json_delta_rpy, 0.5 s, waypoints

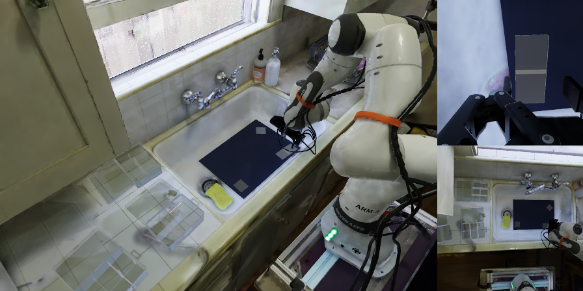R 422 -308 -97, 1 -2 -100, 100 -7 1, 61. Camera -49 565 868, 51 -46 -73, -67 -74 0

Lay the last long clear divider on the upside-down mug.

{"arm": {"position": {"x": 9.3, "y": -5.9, "z": -15.8}, "rotation": {"roll": 0.0, "pitch": -0.3, "yaw": 1.1}, "grip": 0.70}}
